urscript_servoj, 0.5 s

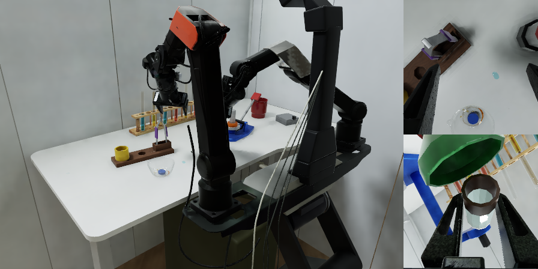R joints 70 145 -124 44 -55 -85, 307 108 149, 80 -5 -59, 39 80 46, 27. L joints -6 97 -58 18 -22 37, 337 230 171, 39 -42 -82, -74 -67 -2, 77. Camera -496 756 501, 73 -57 -39, -61 -79 0
servoj([1.2276, 2.5389, -2.1624, 0.7637, -0.9633, -1.4765]) # right
rq_move(181) # right
servoj([-0.0990, 1.6908, -1.0136, 0.3198, -0.3834, 0.6425]) # left
rq_move(49) # left

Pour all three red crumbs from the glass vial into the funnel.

servoj([1.1202, 2.4542, -2.1838, 0.8286, -0.5835, -1.3809]) # right
rq_move(213) # right
rq_move(47) # left
